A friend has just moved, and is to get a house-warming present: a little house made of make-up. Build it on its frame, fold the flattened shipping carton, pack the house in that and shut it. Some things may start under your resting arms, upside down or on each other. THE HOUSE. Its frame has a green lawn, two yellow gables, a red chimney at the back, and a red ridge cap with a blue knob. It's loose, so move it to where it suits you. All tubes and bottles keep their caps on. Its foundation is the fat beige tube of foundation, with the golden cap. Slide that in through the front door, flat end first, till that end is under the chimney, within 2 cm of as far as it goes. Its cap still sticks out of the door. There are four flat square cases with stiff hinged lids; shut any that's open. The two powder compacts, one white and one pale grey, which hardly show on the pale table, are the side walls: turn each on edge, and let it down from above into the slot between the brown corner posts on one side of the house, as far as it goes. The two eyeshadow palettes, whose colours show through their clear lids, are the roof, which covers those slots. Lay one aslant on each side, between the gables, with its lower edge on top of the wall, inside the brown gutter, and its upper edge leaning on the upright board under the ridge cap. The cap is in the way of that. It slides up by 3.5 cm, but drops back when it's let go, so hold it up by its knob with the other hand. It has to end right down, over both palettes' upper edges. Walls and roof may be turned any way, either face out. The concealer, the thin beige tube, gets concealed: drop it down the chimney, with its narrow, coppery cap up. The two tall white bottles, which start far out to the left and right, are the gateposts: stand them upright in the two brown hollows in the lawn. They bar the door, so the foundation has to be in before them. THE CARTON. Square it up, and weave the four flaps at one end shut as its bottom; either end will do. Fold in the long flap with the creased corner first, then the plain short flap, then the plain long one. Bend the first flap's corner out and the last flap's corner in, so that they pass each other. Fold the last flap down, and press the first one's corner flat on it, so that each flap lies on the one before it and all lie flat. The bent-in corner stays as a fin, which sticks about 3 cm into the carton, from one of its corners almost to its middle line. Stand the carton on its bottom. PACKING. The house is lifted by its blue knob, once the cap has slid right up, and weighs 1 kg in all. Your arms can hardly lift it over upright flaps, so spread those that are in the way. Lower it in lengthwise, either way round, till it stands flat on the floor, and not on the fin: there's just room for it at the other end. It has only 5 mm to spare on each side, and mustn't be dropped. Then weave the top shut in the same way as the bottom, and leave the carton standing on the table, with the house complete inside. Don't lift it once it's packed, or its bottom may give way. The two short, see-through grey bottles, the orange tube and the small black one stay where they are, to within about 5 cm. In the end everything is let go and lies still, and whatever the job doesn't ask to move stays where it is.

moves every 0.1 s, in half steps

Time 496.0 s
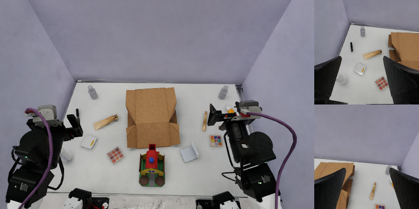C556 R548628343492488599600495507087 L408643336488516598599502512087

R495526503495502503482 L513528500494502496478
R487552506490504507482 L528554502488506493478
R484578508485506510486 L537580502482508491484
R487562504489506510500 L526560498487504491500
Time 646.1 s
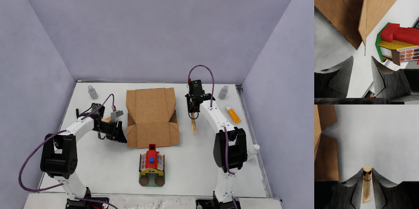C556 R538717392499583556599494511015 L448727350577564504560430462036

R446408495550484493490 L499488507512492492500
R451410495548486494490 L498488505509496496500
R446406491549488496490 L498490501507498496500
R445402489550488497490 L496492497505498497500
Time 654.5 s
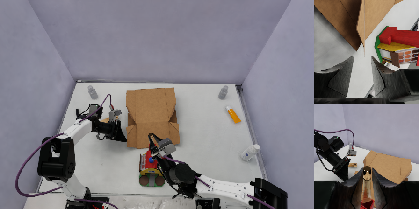C556 R483670332454479586588497547016 L448725350578562509560430461036

R506498499
R506500499
R506498499
R506498499
R506498499
R506498499
R506498499
R506498499
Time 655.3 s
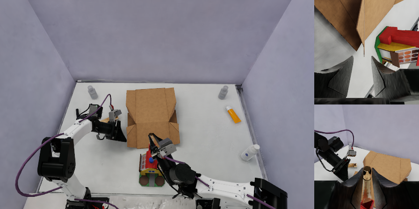C556 R483669332454479587589497546016 L448725350578562509560430461036

R506500499
R504500498
hold
hold
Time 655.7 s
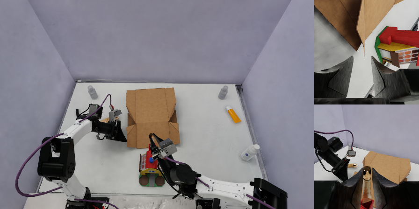C556 R484670332455478587589498546016 L448725350578562509560430461036

hold
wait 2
R500504500
R500508500
R500514500
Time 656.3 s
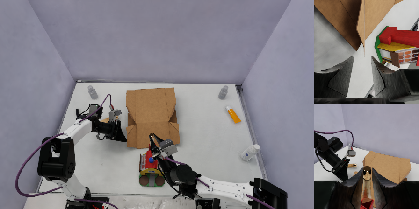C556 R484670332455478587589498546016 L448726350578562509560430461036

R498518501
R498520501
R498520501
R498514501
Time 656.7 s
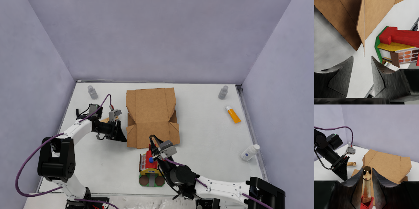C556 R484674332455479587589497546016 L448726350578562509560430461036

R498512501
R498512501
R498512501
R498508501
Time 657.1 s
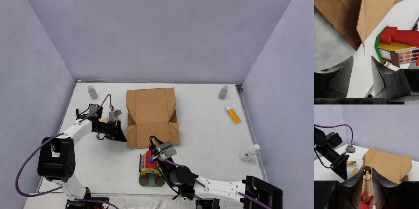C556 R484676332455479587589498546016 L448726350578562509560430461036

hold
hold
hold
hold
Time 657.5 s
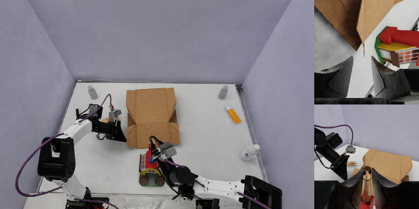C556 R484676332455478587589498546016 L448726350578562509560430461036

hold
hold
R500516500
R500528500
R500540500
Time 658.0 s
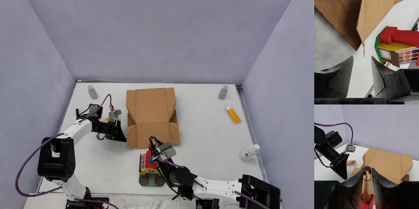C556 R484679332455479587589497546016 L448726350578562509560430461036

R500538500
R500524500
R502512499504500507490
R502508499504500507490
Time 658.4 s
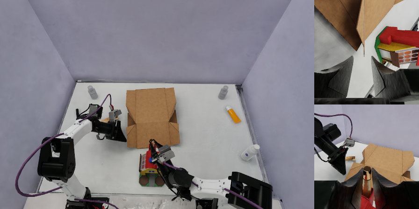C556 R484685332455480587589496546016 L448726350578562509560430461036

R502508499503500505490
R502508499
R502508499
R502508499
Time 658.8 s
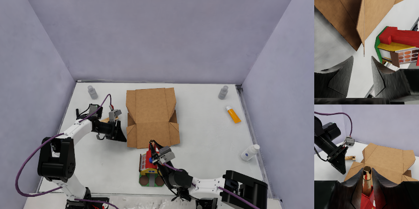C556 R484687332455479587589497546016 L448726350578562509560430461036

R502504499
hold
R502496499
R500496500
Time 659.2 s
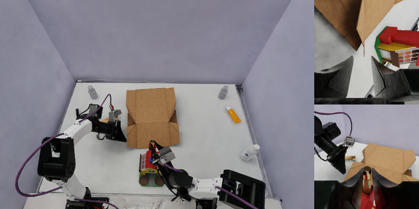C556 R484688332455478587589498546016 L448726350578562509560430461036

hold
R500500500500500500518
R500500500500500500518
R500500500500500500516
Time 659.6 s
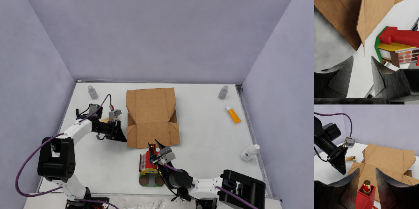C556 R484687332455478587589498546032 L448726350578562509560430461036

hold
hold
hold
hold
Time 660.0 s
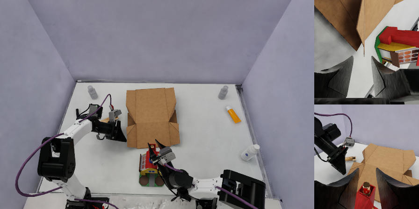C556 R484687332455478587589498546032 L448726350578562509560430461036

hold
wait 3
R514476502496496504500
R529450505493494508500
R533444535487490513500
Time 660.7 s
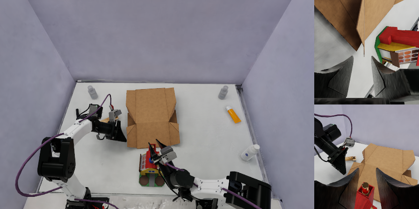C556 R485686332455479586589498546032 L448726350578562509560430461036

R527452563483488520500
R507482586478482515500
R483504560479480508500
R480504554478476511500
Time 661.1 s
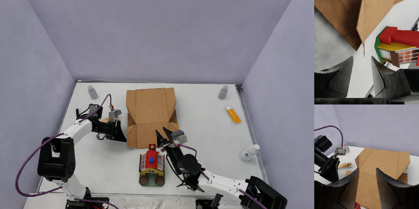C556 R492680344457481588588510546032 L448726350578562509560430461036

R486504556477474516500
R493500577475476521500
R497494562479482521500
R495498554478480522500
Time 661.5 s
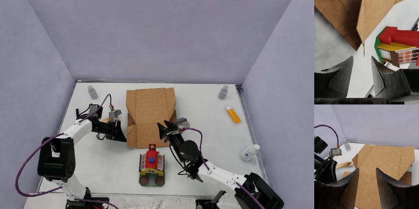C556 R495683355453488588585520548032 L448726350578562509560430461036

R500498554477478525500
R507496568475480526500
R521502579472484529500
R519506573470482530500
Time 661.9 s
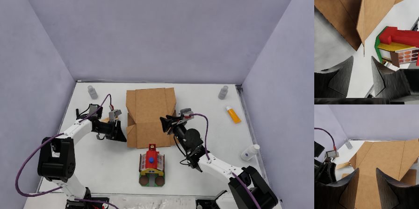C556 R499687365451495587581534548032 L448726350578562509560430461036

R515502562472482529500
R519504562471484532500
R524502562471484532500
R523500556475486530500
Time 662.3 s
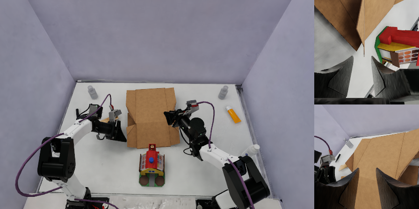C556 R504692376448502585574551544032 L448726350578562509560430461036

R531504558473488531500
R534506555471488532500
R529500550477490529500
R537506553475492530500
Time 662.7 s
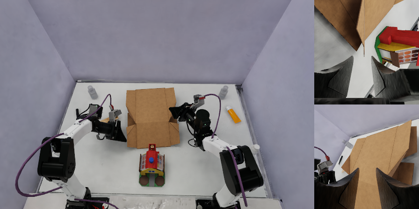C556 R511698384446509584567565536032 L448726350578562509560430461036

R539510552474492533500
R535504548477492529500
R544510548476494532500
R545512545474494533500
